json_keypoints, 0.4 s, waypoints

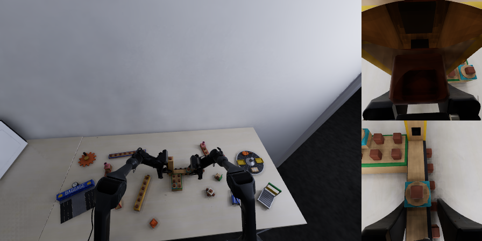R 416 -98 18, -1 61 -80, 100 3 0, 43. L 404 40 81, 3 -72 -69, -100 -5 1, 36. Camera -40 7 971, 69 -4 -72, -3 -100 2
{"right": {"points": [417.2, -170.6, 114.0, 384.1, -98.8, 18.3, 447.0, -97.1, 18.6]}, "left": {"points": [401.0, 126.5, 164.1, 376.5, 38.8, 81.1, 432.1, 41.6, 80.4]}}

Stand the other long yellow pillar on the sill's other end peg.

{"right": {"points": [418.7, -175.1, 113.7, 394.0, -104.1, 16.9, 443.6, -103.2, 17.7]}, "left": {"points": [401.7, 140.6, 171.9, 370.7, 53.7, 87.9, 438.9, 57.3, 86.8]}}
